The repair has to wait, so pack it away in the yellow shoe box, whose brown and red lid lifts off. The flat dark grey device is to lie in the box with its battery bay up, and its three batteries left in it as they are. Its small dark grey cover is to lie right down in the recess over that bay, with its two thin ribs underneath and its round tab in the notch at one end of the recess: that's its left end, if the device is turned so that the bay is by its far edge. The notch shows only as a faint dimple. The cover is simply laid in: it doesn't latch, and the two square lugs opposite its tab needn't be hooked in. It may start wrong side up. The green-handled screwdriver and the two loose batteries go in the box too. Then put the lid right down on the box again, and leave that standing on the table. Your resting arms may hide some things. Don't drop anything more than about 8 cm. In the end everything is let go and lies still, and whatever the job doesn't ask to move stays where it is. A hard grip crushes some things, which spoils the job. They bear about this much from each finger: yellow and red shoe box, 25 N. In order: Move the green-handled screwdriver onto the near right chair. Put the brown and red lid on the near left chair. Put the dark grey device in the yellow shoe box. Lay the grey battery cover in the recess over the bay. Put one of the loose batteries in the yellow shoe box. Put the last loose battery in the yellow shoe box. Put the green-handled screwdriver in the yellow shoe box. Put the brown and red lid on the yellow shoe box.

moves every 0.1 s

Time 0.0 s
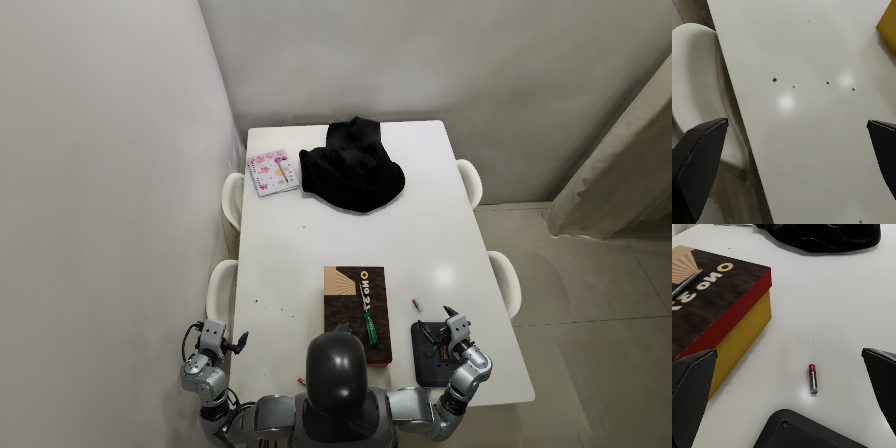C557 R567753345455530584589504546082e564760278 L431754336527557578595496470082e433754274

R496500505502494495460
R492500509505488490460
R489500512507484486472
R489501512507484485490e514490500
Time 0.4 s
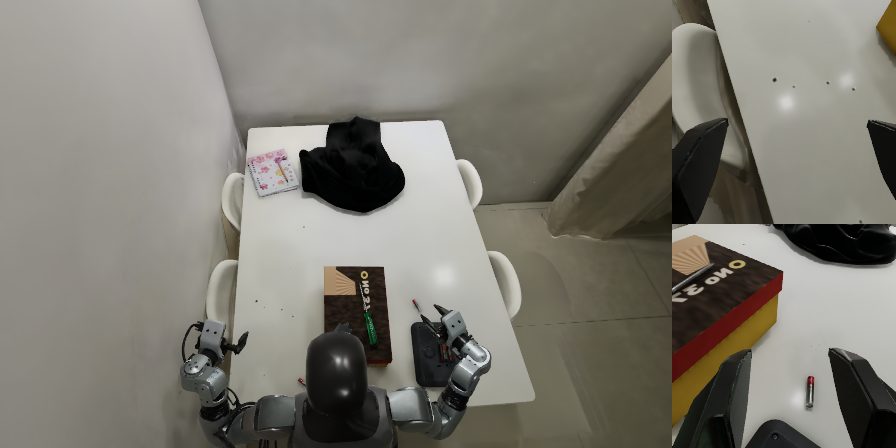C557 R564753348447531579582491557042e566759279 L431754336527557578595496470082e433754274

R488501513507484484500e517487500
R486500513507483486500
R485499513508482487500
R487499512508483486500
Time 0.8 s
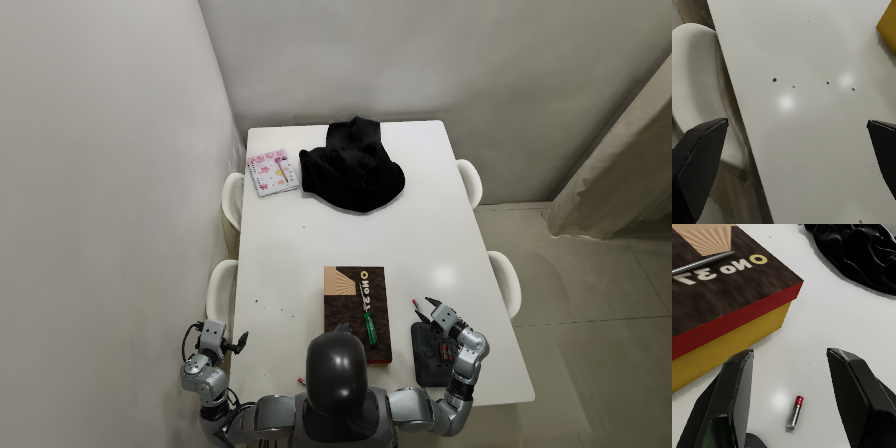C557 R560753353437534570565473571041e571756281 L431754336527557578595496470082e433754274

R489501511507483485500e515486510
R490501511507484484500e516483510
R488500511507483486500
R486499511508483487500
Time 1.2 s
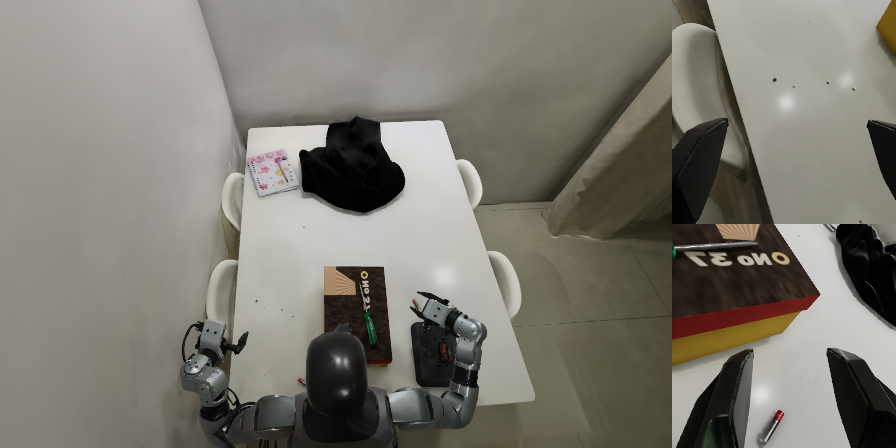C557 R554753357430541558540455580041e576750287 L431754336527557578595496470082e433754274

R487499510508483486500
R489501509507484485500e510483515
R488501508507484485500e511481514
R486499507507484486500
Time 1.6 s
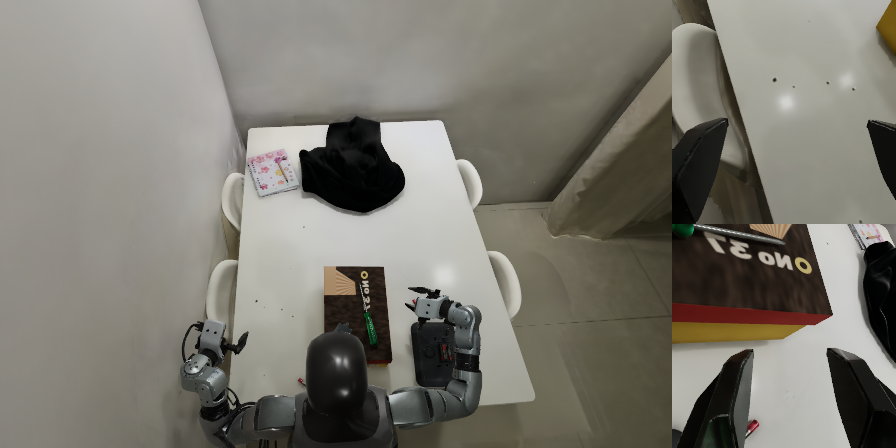C557 R550755360428550548514443581041e578746293 L431754336527557578595496470082e433754274

R483497506508483488500
R486498504508484486500
R488500502508484485500e505484513
R487500501508484484500e506481511
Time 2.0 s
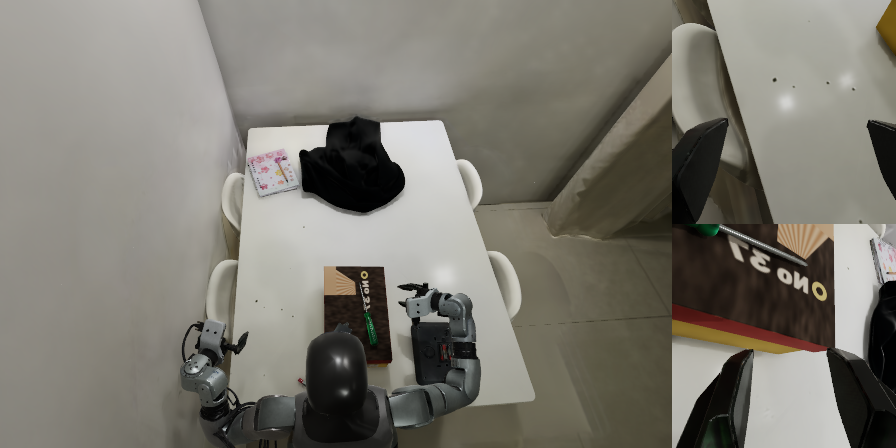C557 R545755360429558539490437577041e578743298 L431754336527557578595496470082e433754274

R486499499508484486500
R483497498508484488500
R487497496508484486500
R488497495508484485500e503483508
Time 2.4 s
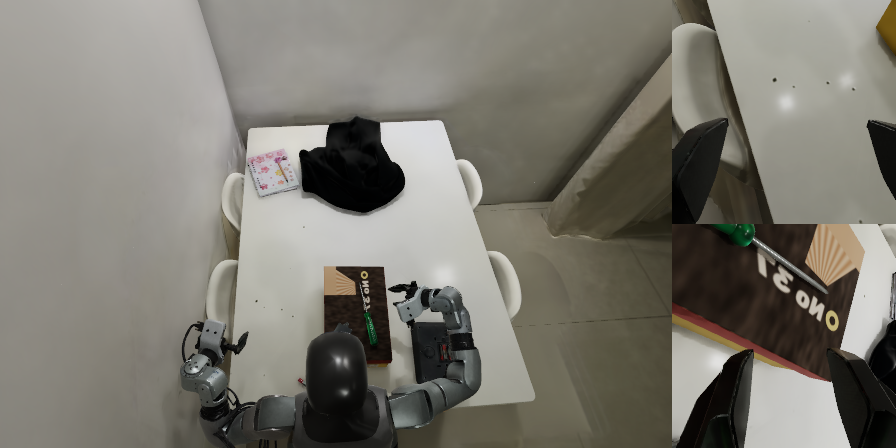C557 R540756359432567530465434567041e578739302 L431754336527557578595496470082e433754274

R489497493509484485500e505481506
R488497492509484486500
R486496490509483487500
R489495490509483486500
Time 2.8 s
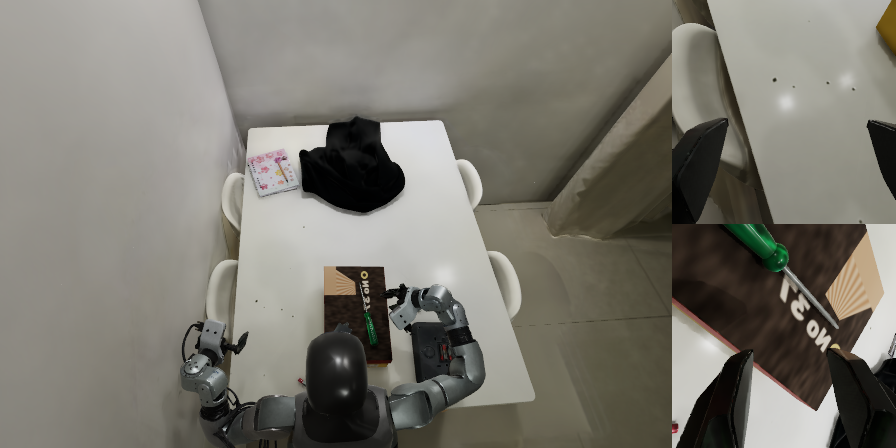C557 R535756355439576523441437551041e579734304 L431754336527557578595496470082e433754274

R491496490509484485500e502483505
R491496490509484485500e503481505
R491497489508484486500
R489497488508484487500
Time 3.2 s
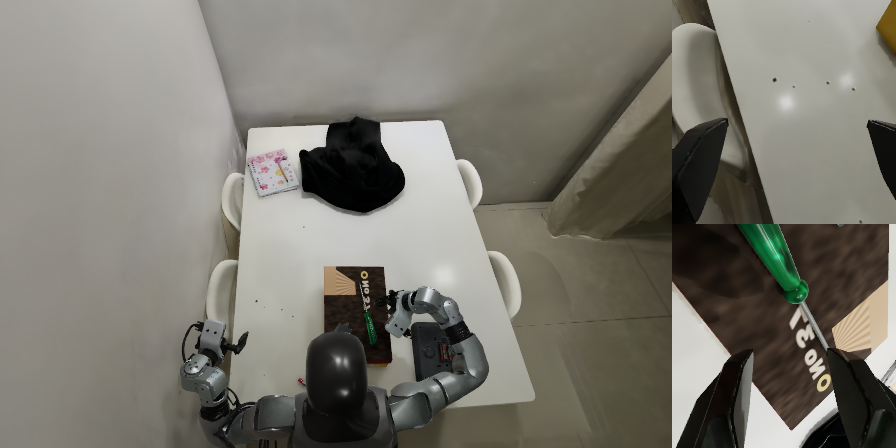C557 R532756350449584518422446531041e580729306 L431754336527557578595496470082e433754274

R492496489508484486500
R492496489509484486500e500483506
R493496489509484486500e500481506
R493498488508484486500
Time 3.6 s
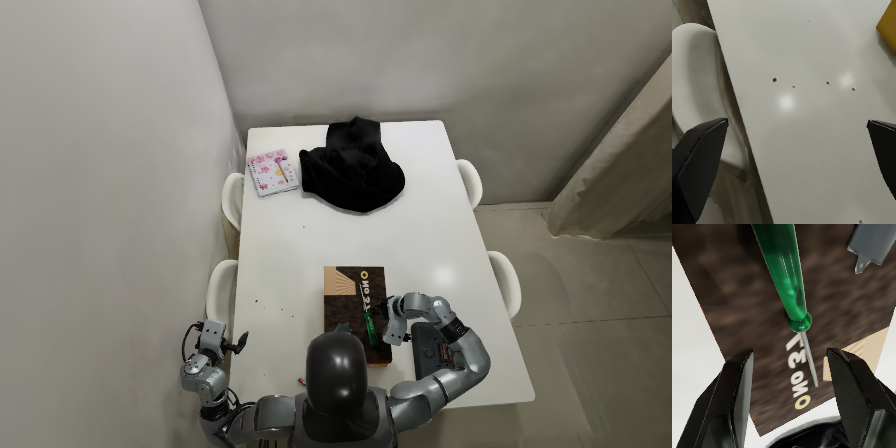C557 R529756345461590517409459509041e579725308 L431754336527557578595496470082e433754274

R491498489507485488500
R494497492507488489500
R495497494506490491500e498486505
R497497497504495494500e499484502
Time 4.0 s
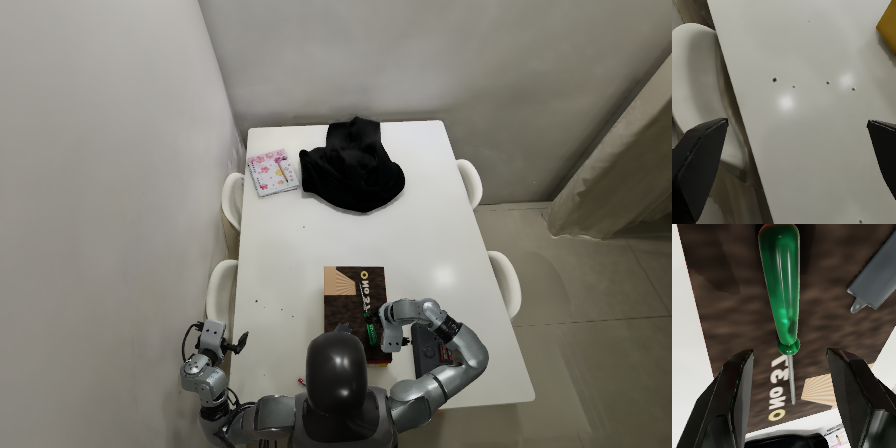C557 R527756341471594518404473490041e578722310 L431754336527557578595496470082e433754274

R497498498503496495500
R496499497503495496500
R496496498505494495500
R496496498505493494500e497488504
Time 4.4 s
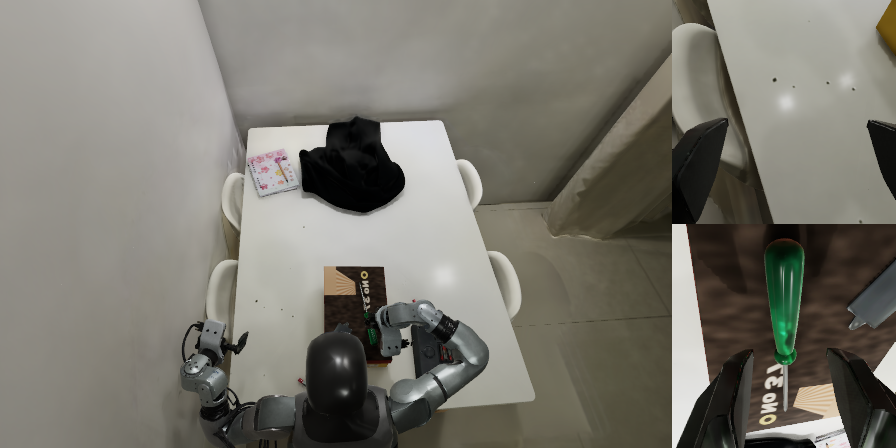C557 R526756339475595518404478483041e577719311 L431754336527557578595496470082e433754274

R496496499504495496500e497486503
R498497501502498498500
hold
R499496504
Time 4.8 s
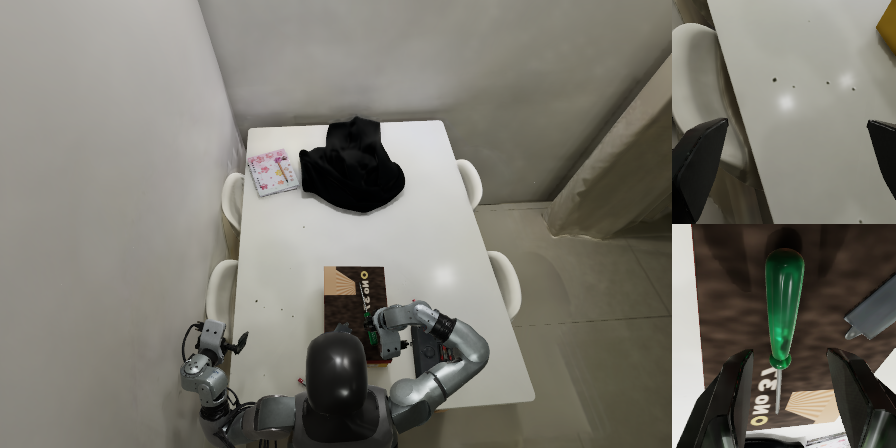C557 R526757338478596518404482479041e577717311 L431754336527557578595496470082e433754274

R499495504
R499495504
R499496504
R499496504
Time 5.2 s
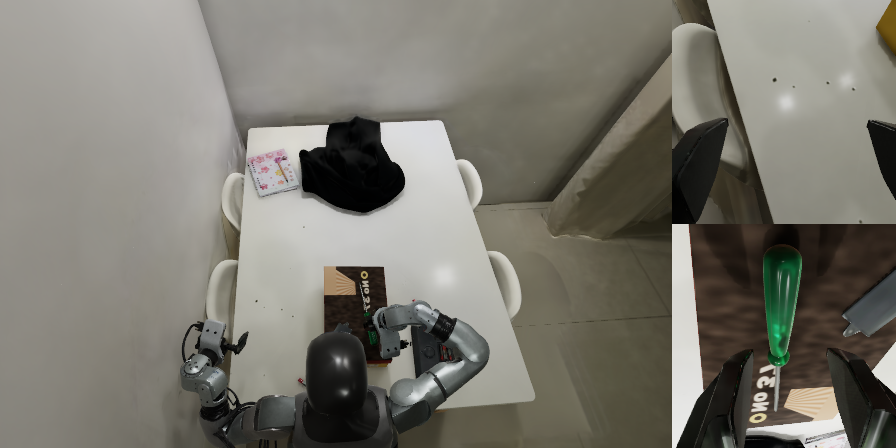C557 R526756338478596519404482479041e577716311 L431754336527557578595496470082e433754274

R500497503
hold
hold
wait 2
R500508500
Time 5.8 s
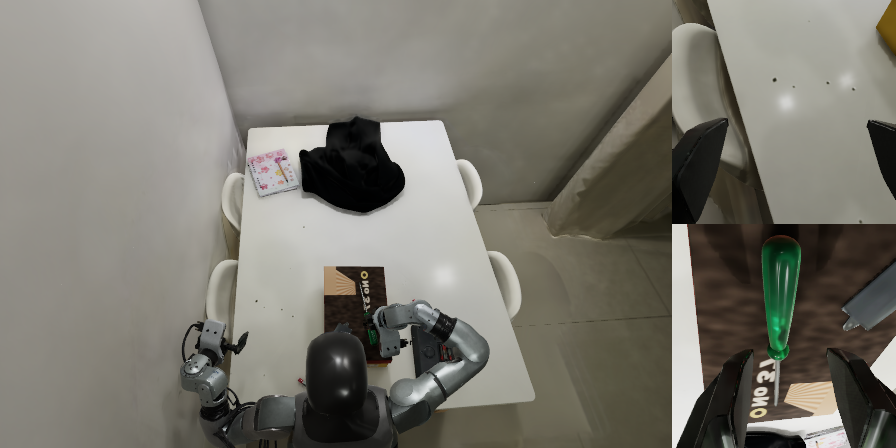C557 R526756339477595520404481480041e577716311 L431754336527557578595496470082e433754274

R500513500500501500500
R499516499
R498513498
R498510498
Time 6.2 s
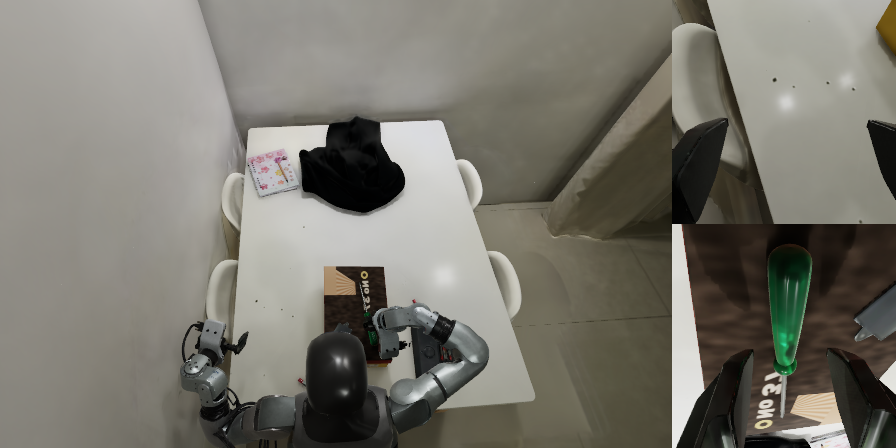C557 R526760339478595521404481481041e577718311 L431754336527557578595496470082e433754274

R499509498
R499509498e500498500
R499510498e500498500
R499510498
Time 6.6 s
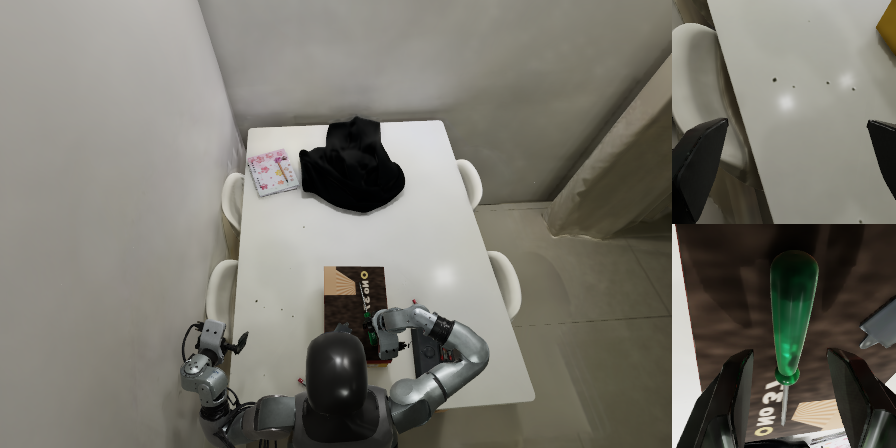C557 R526762340477595521404481481041e577718311 L431754336527557578595496470082e433754274

R499510498
R499507498
R499504497
R499502497499500500467
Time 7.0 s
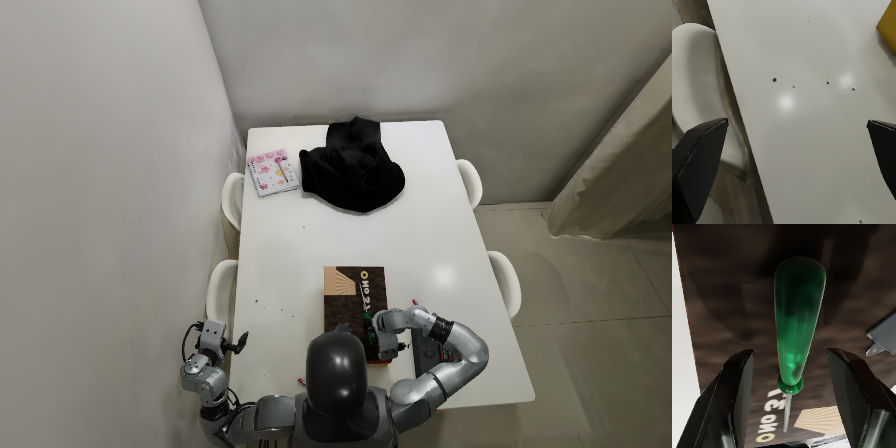C557 R526764340478595521404481481034e577719311 L431754336527557578595496470082e433754274

R499502497499500500467
R499502497499500500480
R500503497499500500490
R500502498499499500490
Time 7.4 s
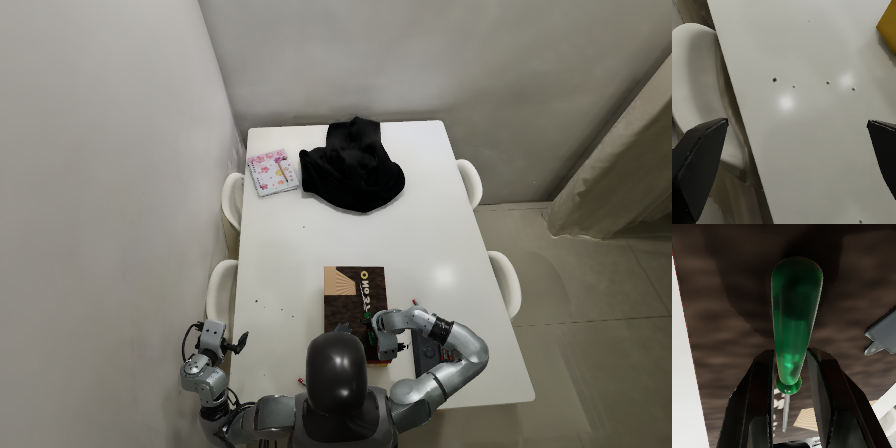C557 R526764340477595521404481482017e577719311 L431754336527557578595496470082e433754274

R500502498499499500490
R500502498
R500502498
R500502498
R500502498
R500502498
R500502498
R500502498
R500502498
R503492500
R506483502499501500490
R517485511499503500490
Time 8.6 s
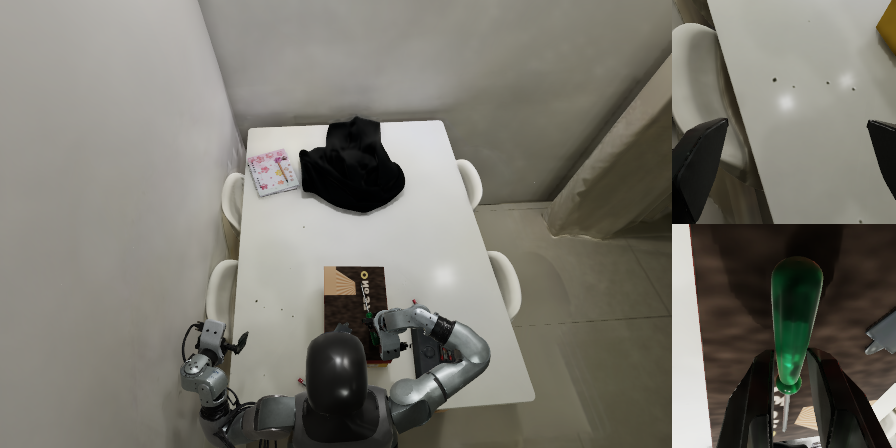C557 R528761340479596520403483481017e578717310 L431754336527557578595496470082e433754274

R526491520501505501490
R532496524501505501490
R534497526503504501490
R535497527503504501490
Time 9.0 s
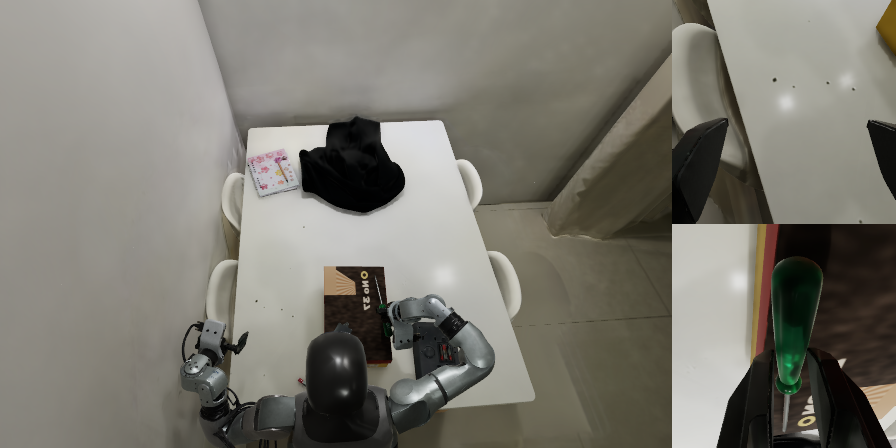C557 R538762346479596520403481486017e579716308 L431754336527557578595496470082e433754274

R536497527503505500490
R536501527503505500490
R534506526502505501490
R531508524502504500490
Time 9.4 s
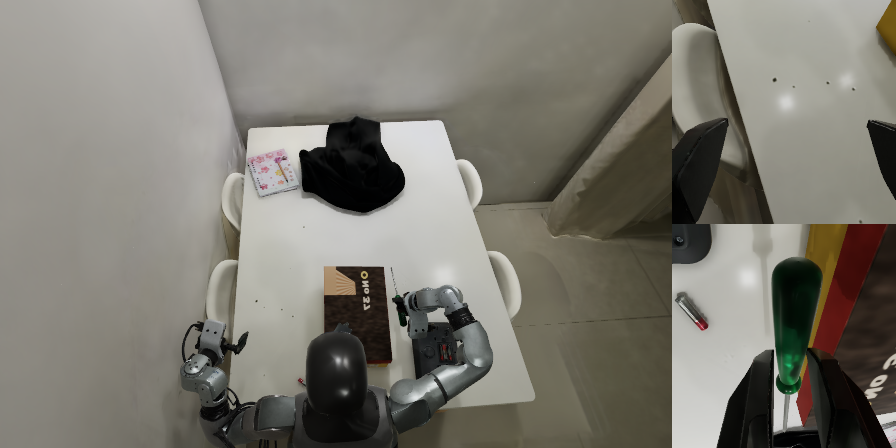C557 R551765355480596521402481491017e578719309 L431754336527557578595496470082e433754274

R522518517503503500490
R513528511503502500490
R507532509504502500490
R502515512505501500490
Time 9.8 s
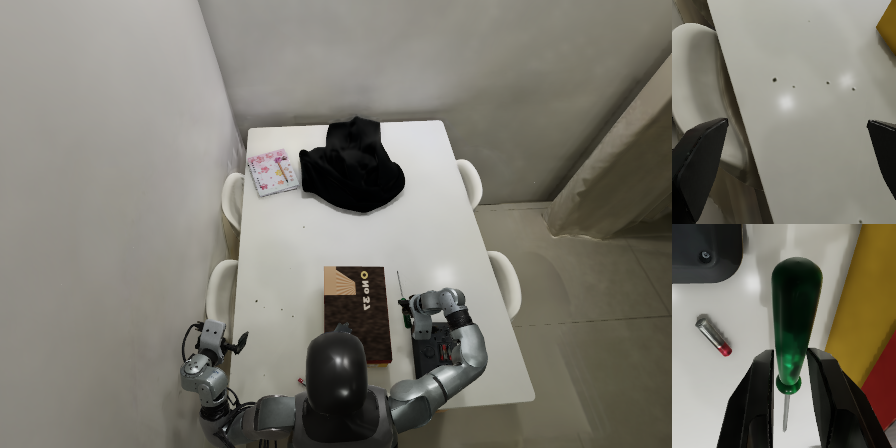C557 R554777356480596520402481493017e578724310 L431754336527557578595496470082e433754274

R502512511505501500490
R500514509504501500490
R501517508503501500490
R500513508504501500490
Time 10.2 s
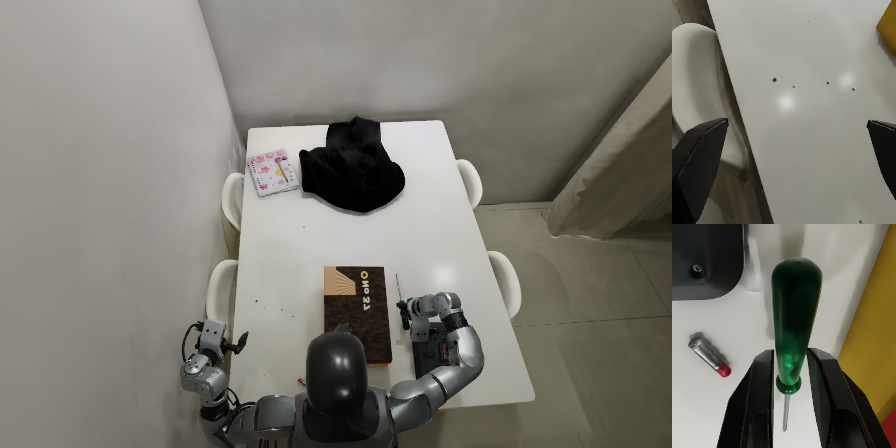C557 R554783356480596521402481493017e577728310 L431754336527557578595496470082e433754274

R501511507503501500490
R501509506
R499505506
R501504505
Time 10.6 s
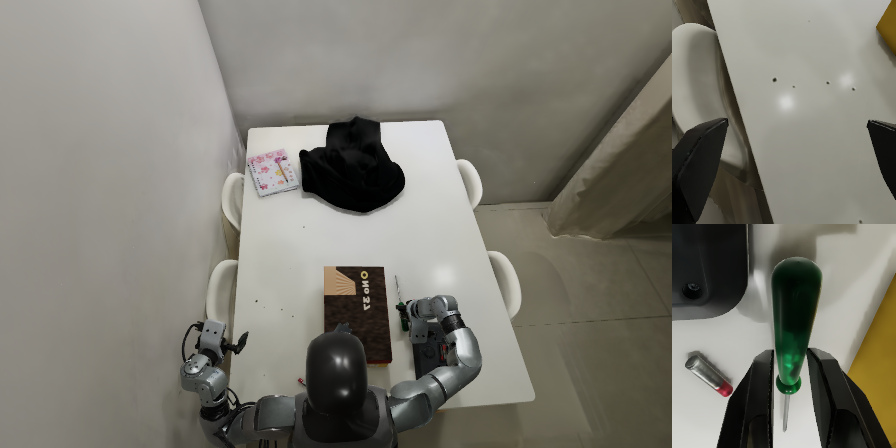C557 R554788357480596521402481493017e577730310 L431754336527557578595496470082e433754274

R500504505
R500504506
R501504506
R501501506
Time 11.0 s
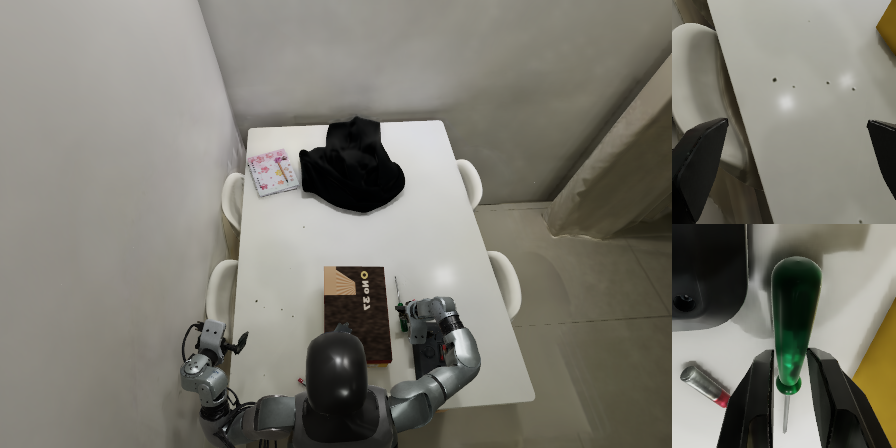C557 R554790357480595522402481493017e576731310 L431754336527557578595496470082e433754274

R501500504
R501500503
R501500503
R501500503
R501500503
R501500503
R501500503
R501500503
R501499503501500499514 L509501512500506505460
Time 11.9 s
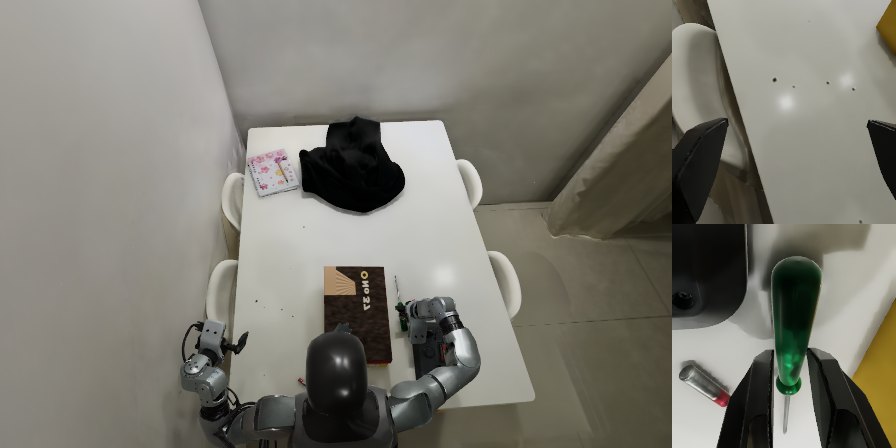C557 R554790357479595522402480493018e576731310 L431754337527557578595497469075e433754275

R501499503501500499512 L518502524501512510460
R500499502501500500509 L524504531501516514460
R500497504 L525507532500517514460
R500482503501503501540 L525507531500517515463
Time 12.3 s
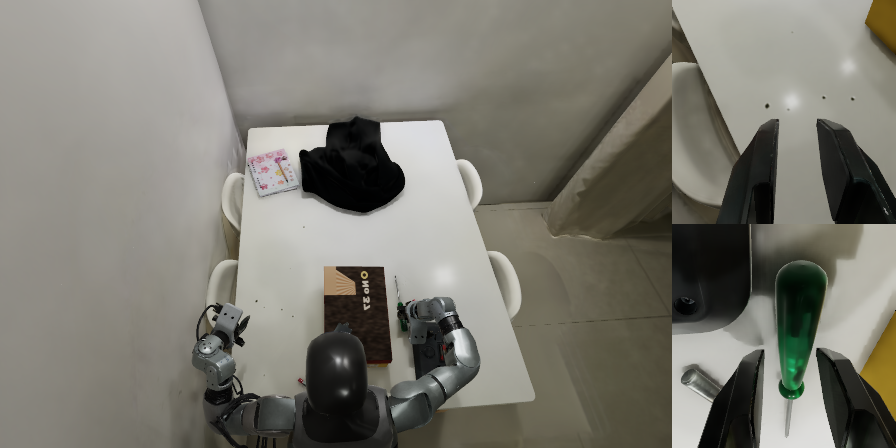C557 R555790357481596522402482494035e576731310 L439754347532559574588511453012e432753282

R500467503499506501540 L525507531500517515478e495487522
R496471500498505503540 L517506519500511510500e496490513
R494474499495510505521 L521506517499512509500
R499475499493516505509 L525505521500514511500
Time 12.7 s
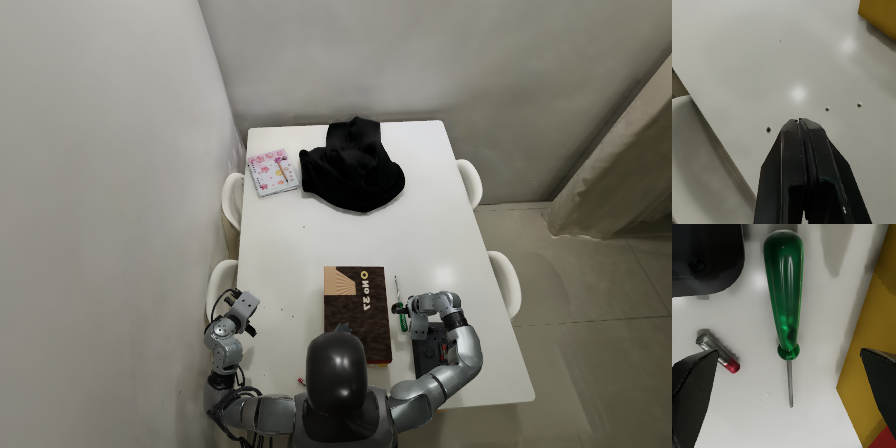C557 R555781358482596521402481504080e577727310 L446755356534564569577523440000e431749289

R498469500491521507500 L532504524501517514500
R498470498490522507500 L534508521500517514500
R497471497490522508500 L536508515500517514500
R496472497490522508500 L535508511501516515500
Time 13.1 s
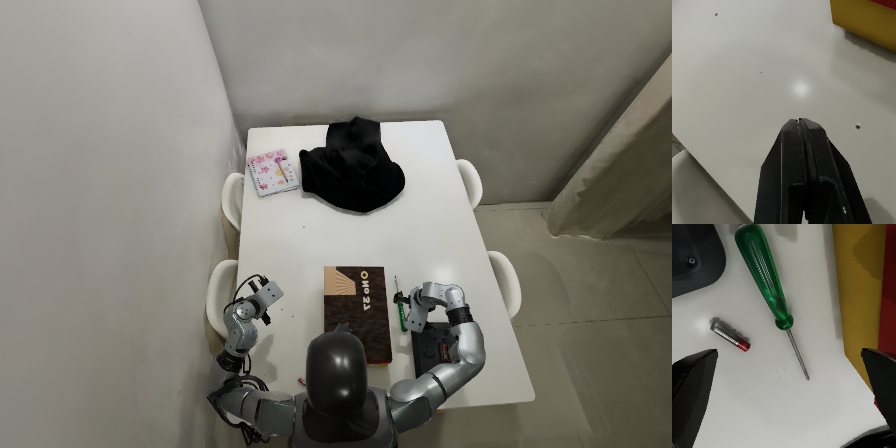C557 R555771358482597516407478530081e577723311 L459757363538569561558534426000e432745298

R495475496490523508500 L536508504501516516500
R495476496490523507500 L537507500502516516500
R494481495490522507500 L538506492502517515500
R492485495490522507500 L537506486502516514500
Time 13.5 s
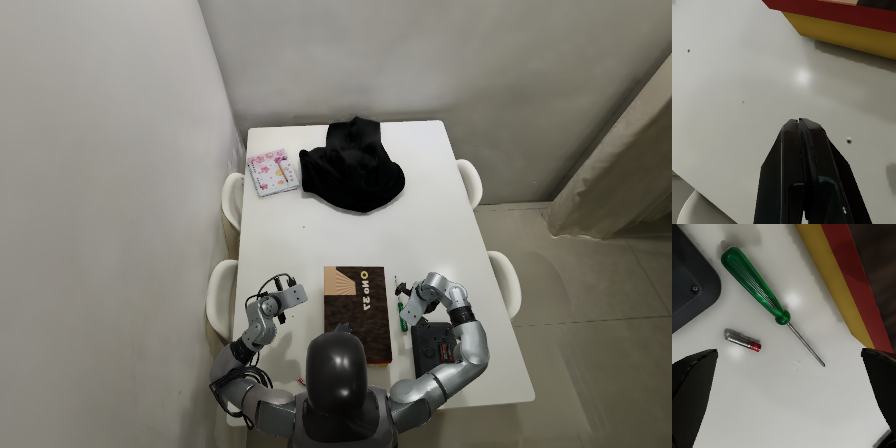C557 R554764357480597510421478556081e578720310 L472760362537576554535543417000e434742305

R491491493490522507500 L536505481502517514500
R490494493491522507500 L535505479502517514500
R491497492491522506500 L531510478502515513500
R492498492491520506500e502489495 L527513481502513512500
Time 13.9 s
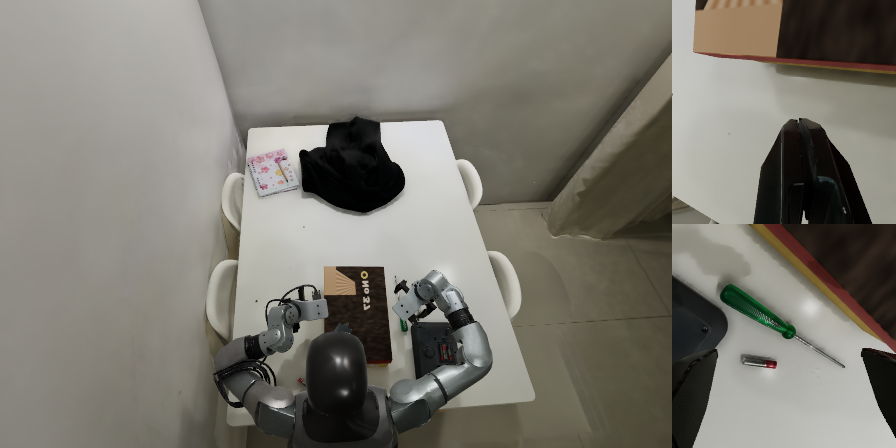C557 R551762355476597506439480577081e579718309 L484763355534581547510547412000e437739311

R493499494493515505500e501489497 L519511486502509508500
R493499494493516505500 L510504494502505504500
R492502492491519505500 L503500499
R491499492491522506500 L502496503
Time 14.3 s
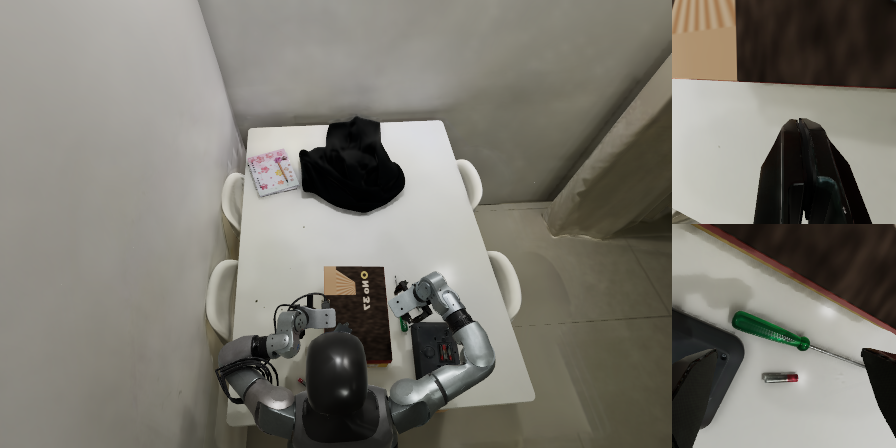C557 R549762352473596502457486589081e579715308 L488766352532583545502547412000e439739313

R491498493491522506500 L502495503
R491498493491522506500 L502495503
R491499493491522506500 L502495503
R494499495494515504500 L502495503
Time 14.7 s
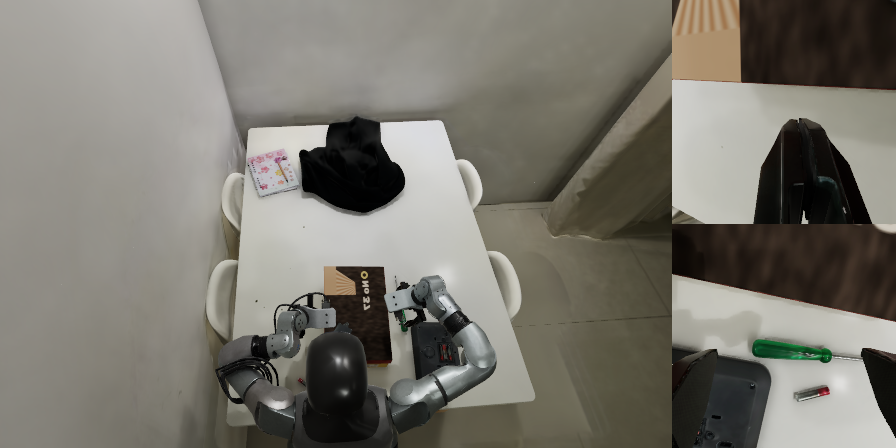C557 R546763350467595499481495598081e579715307 L488765352532583546502548412000e439739313

R496501497497511503500 L501497502
R498503499498508502500 L501498501
R497504499498507502500
R498505499497507502500
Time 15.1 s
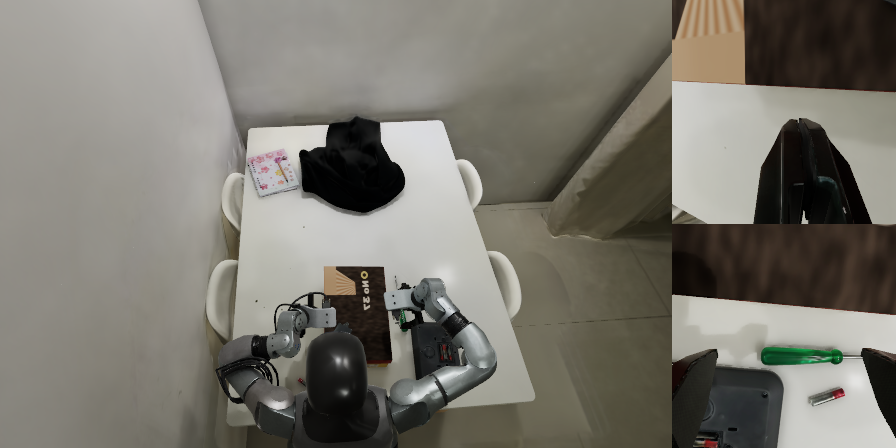C557 R546764349466594499491498600081e579715307 L488765353533582546502549413000e439739313

R496505498497507503500
R497505498497507503500 Le502505500
R497503498499504502500 Le503505500
R498501500e499496500
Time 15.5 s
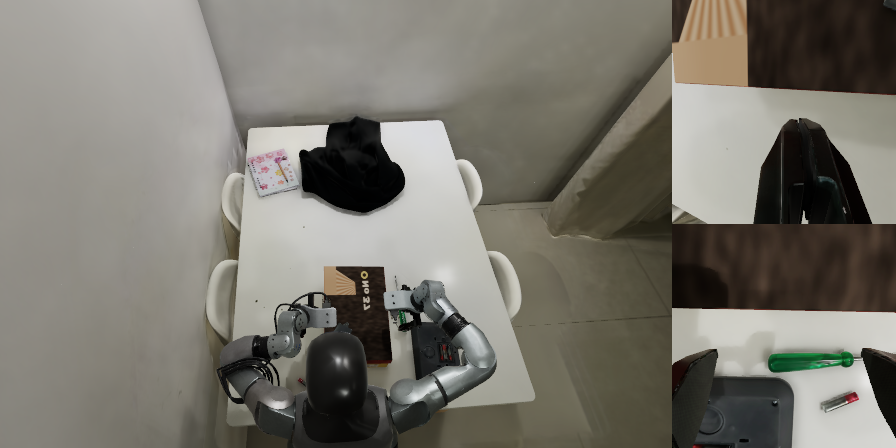C557 R545765348464593499497500600081e579715307 L488764353533582547502549413000e439740313

L498501500
L499502500
hold
hold
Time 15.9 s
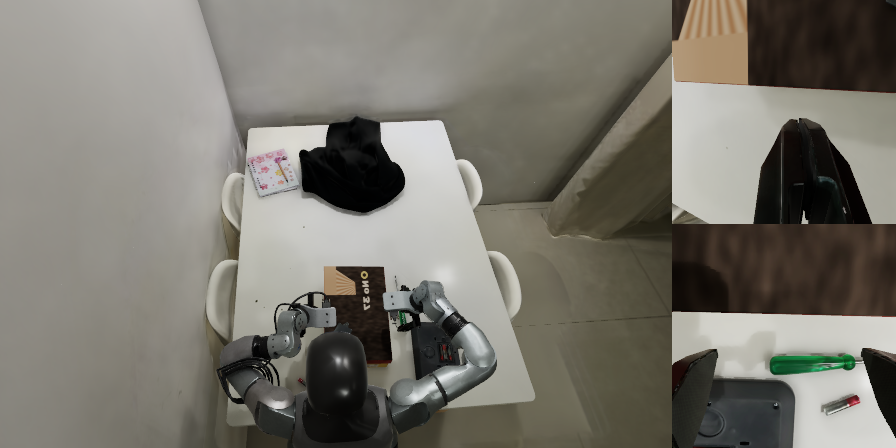C557 R545766348464593499497500600081e579714307 L488765353533582547502549413000e439740313

R500498501
hold
hold
hold
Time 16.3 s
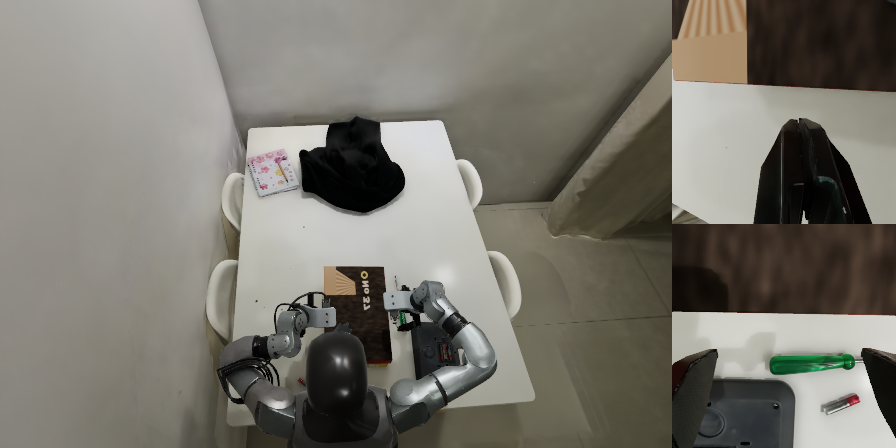C557 R545766348464593499498500600081e579714307 L488765353533582547502549413000e439741313

hold
R495507501 L505508500
R491514500 L508514500
R492514499 L507514500
R492512497 L507509499500501501500
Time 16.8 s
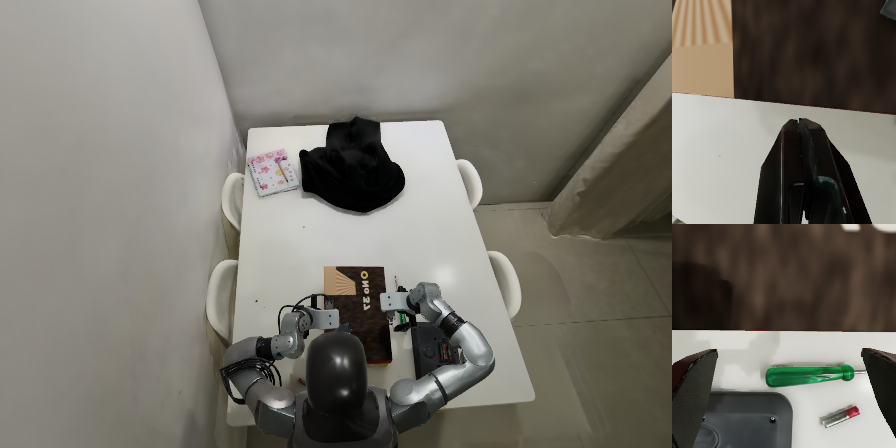C557 R542768349463593500498499600081e579716308 L491768353533582546502549413000e441743313

R491509498499498500500 L509506499
R490508497 L510505498500502500500
R494506498 L506502500
R494504497499498500500 L505500500
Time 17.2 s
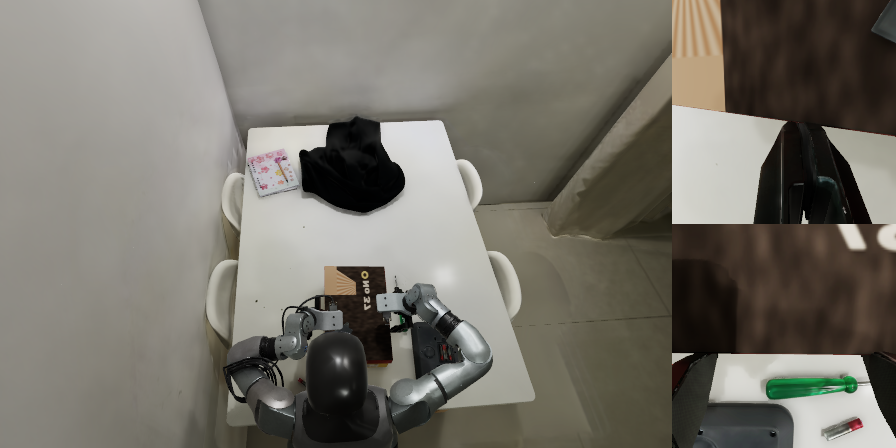C557 R540770348462593500498500600081e578717309 L493770353534582546501548412000e443744314

R492502497500497501500 L507500498501503500500
R491502497500496501500 L509499498501503500500
R488501497500495502500 L511498497501504499500
R486501497500495502500 L513498496501505499500e507506501
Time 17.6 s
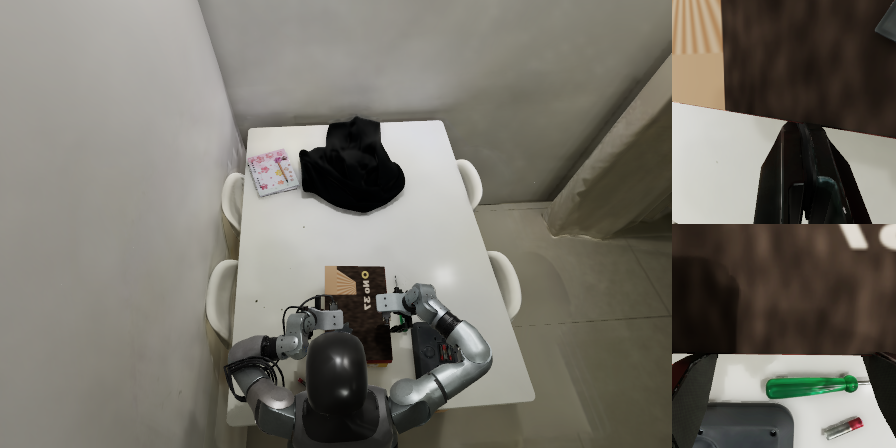C557 R540770348463593500498499600081e578717309 L493770353532582547502549413000e443744314

R485501496500494502500 L514498495501506498500e507507501
R485501496500494503500 L514498495501506498500
R485500496500494503500 L513498494500507499500
R485500496500494503500 L513498494500507499500
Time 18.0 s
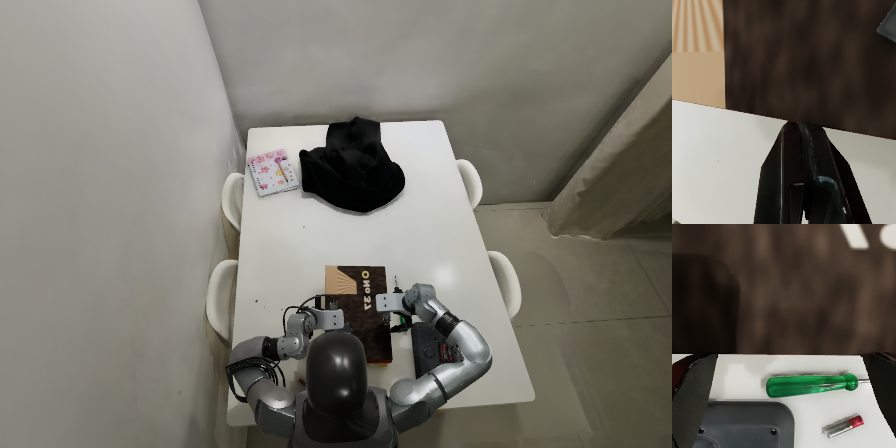C557 R540770348464593500499500600081e578717309 L493770353532582547503549413000e444745314

R485501496500494503500 L513498494500507498500
R485501496500494503500 L513498494500507498500
R485500497500494504500 L514498494500507498500
R485500496500494504500 L513498494500507499500
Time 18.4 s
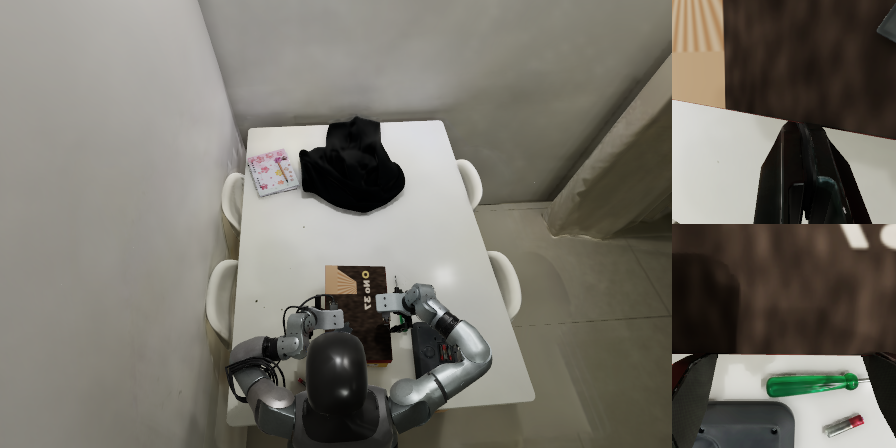C557 R540770348464593500499500600081e578716309 L493770353532582547502549413000e444745314

R485501496500493504500 L513498494500507499500
R486492497500494503500 L512490494500506499500
R486484497500494503500 L511482494500506499500
R486478496500494503500 L511476494500506499500
R486475495499494504500 L509475493500506499500
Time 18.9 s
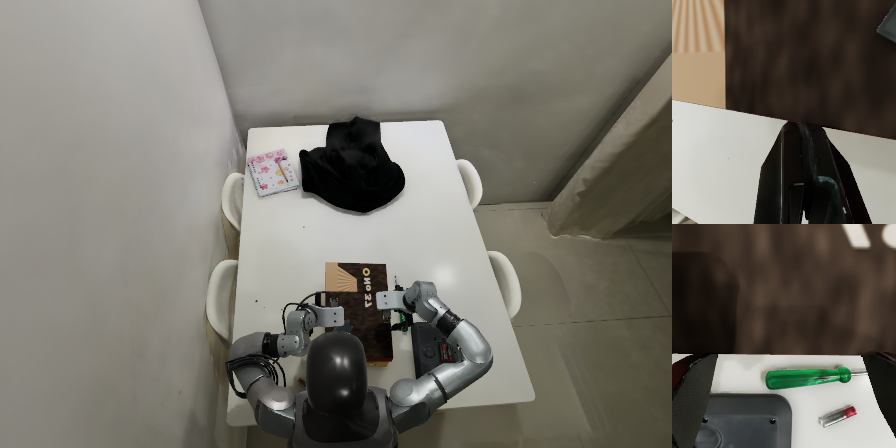C557 R541766349465594500499499600081e578715309 L493764354532582548502550413000e444741317

R486474496499494504500 L509475494500505499500
R487475496500494503500 L508476494500505499500
R487484496500494503500 L509484494500505499500
R487492496500494503500 L509492494500505500500
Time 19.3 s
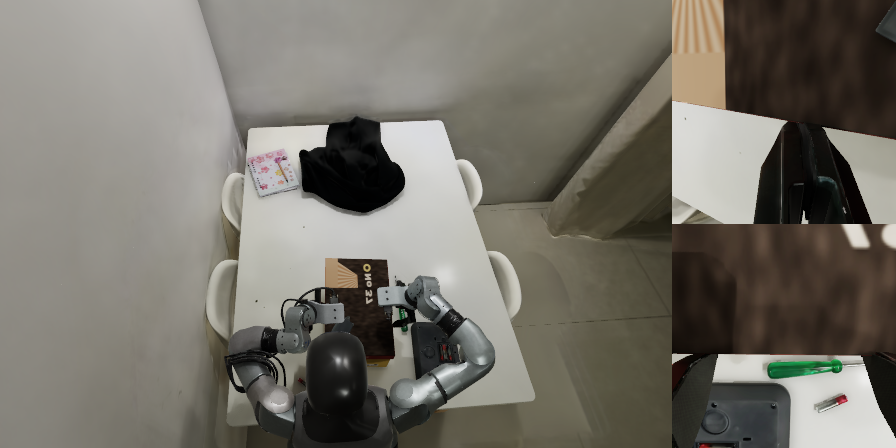C557 R541759349465594500499499600081e578712309 L493758353532582547502550413000e445736319

R487496496499495503500 L508497495500505500500
R487497497500494503500 L508498495500505500500
R487497497500494503500 L509498495500505500500
R487498497500494503500 L509498495500505500500
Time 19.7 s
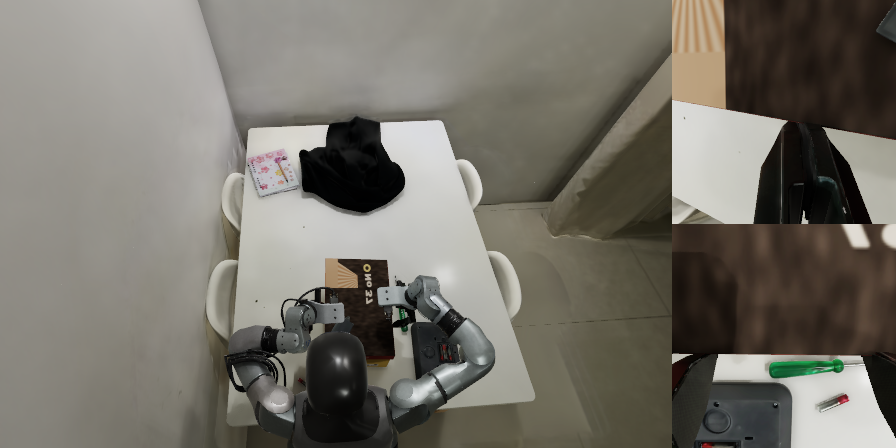C557 R541759348465594500499500600081e578712309 L493758353532582547502549413000e445735319

R487498498500494503500 L509498495500505500500
R487498498500494503500 L509499495500505499500
R487498498500494503500 L509498495500505499500
R488498498501494503500 L509498496501505499500
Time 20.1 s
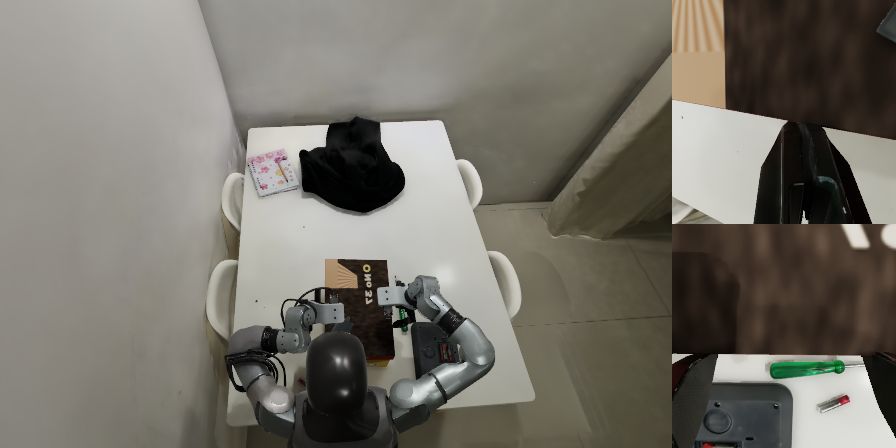C557 R540759348465594499499500600081e578712309 L493758353532582547502549413000e445735319

R488498498501495503500 L509497496501505499500
R487498498501494503500 L509497496501505500500
R487498497500494503500 L509497495501506500500
R487498497500494503500 L509498495501506500500
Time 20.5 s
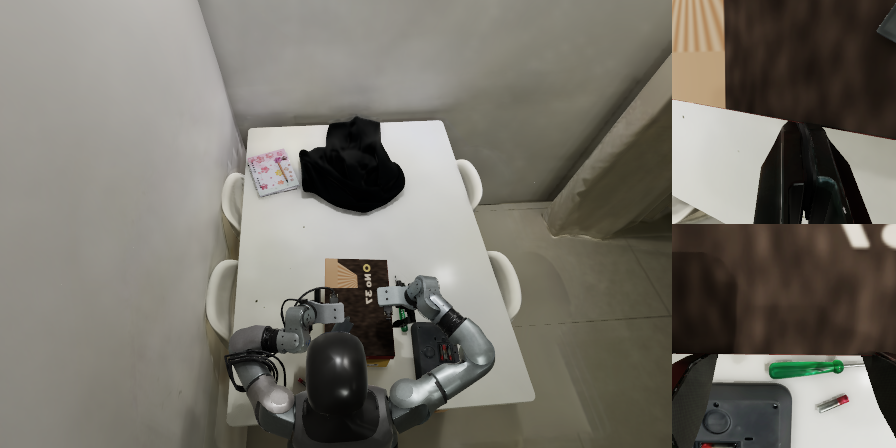C557 R540759348465594500499500600081e578712309 L493758353532582547502549413000e445735319

R488498497500494503500 L509498495500506500500
R488498498500495503500 L509498495500506499500
R475494504500493503500 L496495500500504499500
R462490511501492503500 L483491506
